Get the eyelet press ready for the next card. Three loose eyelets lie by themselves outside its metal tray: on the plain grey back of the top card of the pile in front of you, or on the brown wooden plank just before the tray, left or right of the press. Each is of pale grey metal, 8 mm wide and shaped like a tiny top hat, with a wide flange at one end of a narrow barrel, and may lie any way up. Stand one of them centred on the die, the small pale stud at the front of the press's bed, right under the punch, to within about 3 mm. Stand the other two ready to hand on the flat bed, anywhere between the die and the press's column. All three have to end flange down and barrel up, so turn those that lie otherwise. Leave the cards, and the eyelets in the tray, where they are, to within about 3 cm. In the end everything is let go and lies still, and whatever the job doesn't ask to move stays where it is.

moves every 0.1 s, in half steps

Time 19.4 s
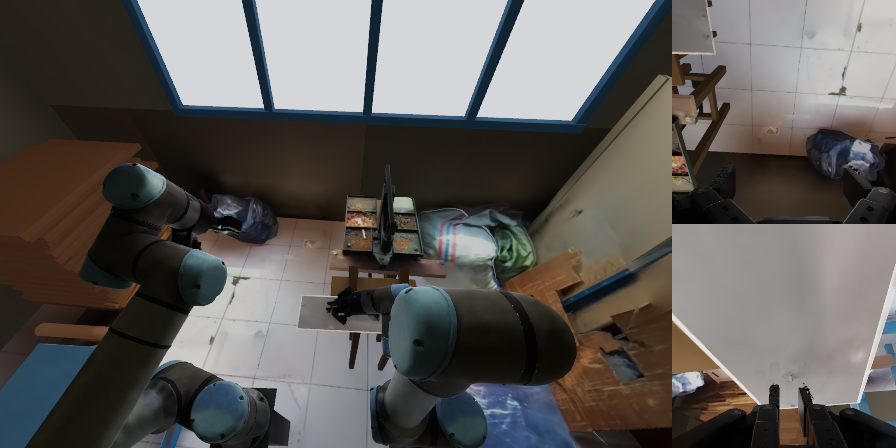C547 R494720352427564522471500404018 L422632368503588547400501504087

R498504500510500532500
R492506503505500521500
R488510502503500510500
R488510502503500510500
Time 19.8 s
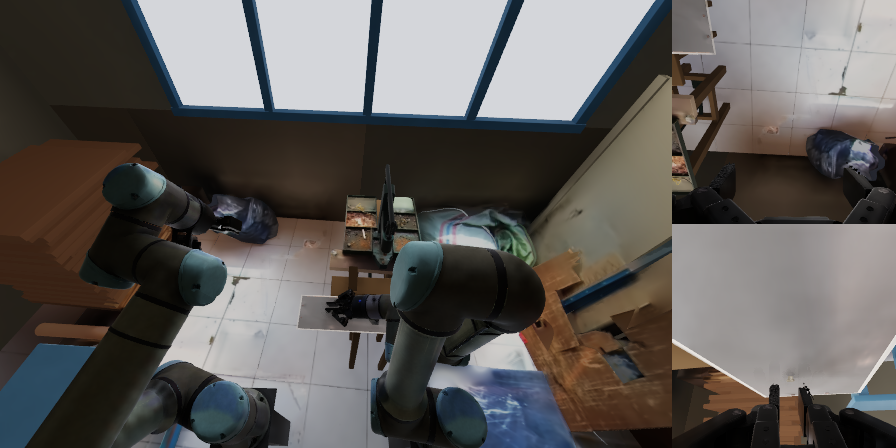C547 R493721352419554524472500404018 L422632368503588547400501504087

R490508503503500508500
R494506501501502506500
R496506499
R496506499
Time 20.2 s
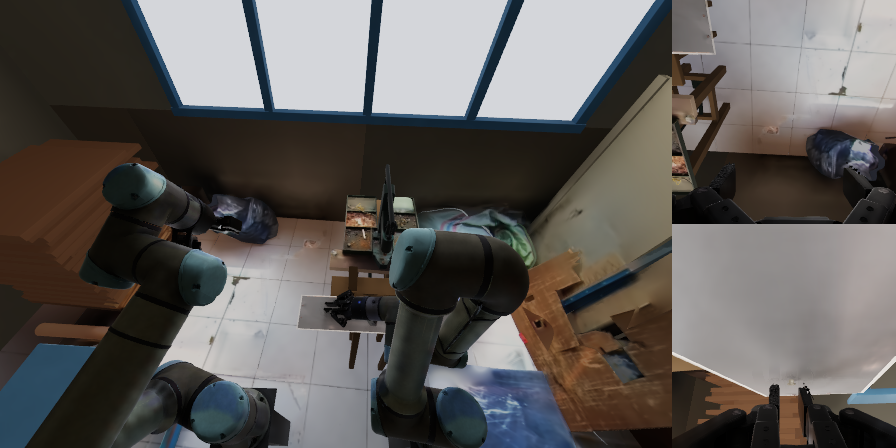C547 R491722353417550525471500404018 L422632368503588547400501504087

R496508499
R496508501
R496508501
R496506501
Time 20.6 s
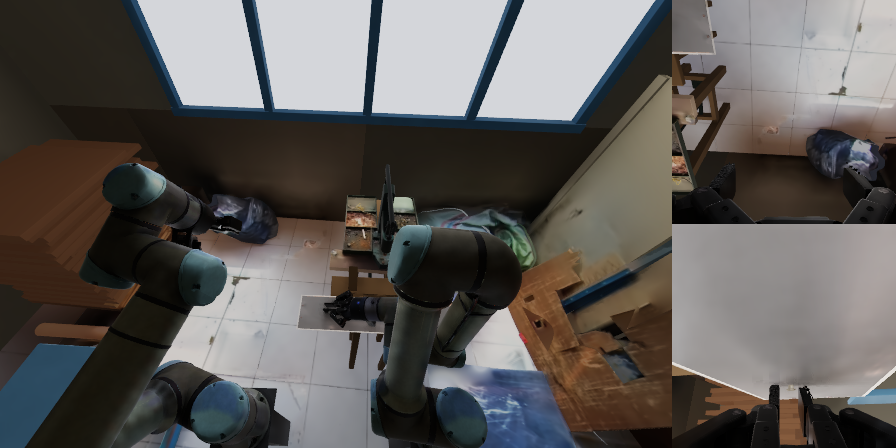C547 R490723353417550525471500404018 L422632368503588547400501504087

R498504500
hold
hold
R500500500500500500482
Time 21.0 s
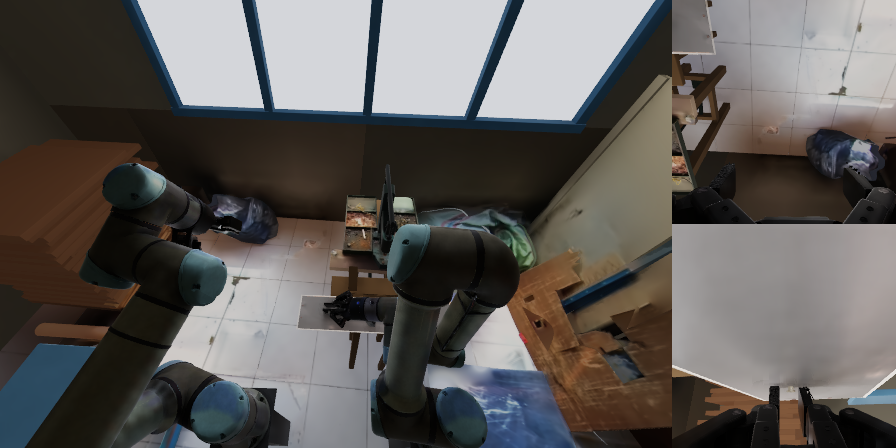C547 R490723353417550525471500404018 L422632368503588547400501504087

R500500500500500500482
R500500500500500500483
R500500500500500500494
R500500500500500500494
R500500500500500500494
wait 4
R504492499
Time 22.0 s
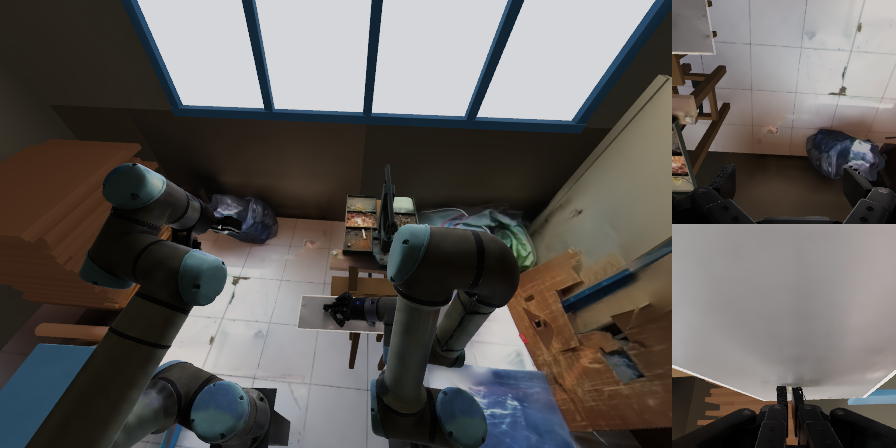C547 R490723353417550525471500404006 L422632368503588547400501504087

R508482497
R508484499
R504492501
hold
